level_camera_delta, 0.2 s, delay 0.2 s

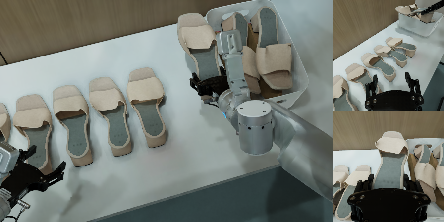R 98 849 514, -23 58 78, 96 2 27, 57. L -256 869 318, 42 46 78, 88 0 -48, 70. Camera 1055, 0 89 45, 100 0 0

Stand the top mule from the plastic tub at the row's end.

R487544487498488501459 L500500500500500500501
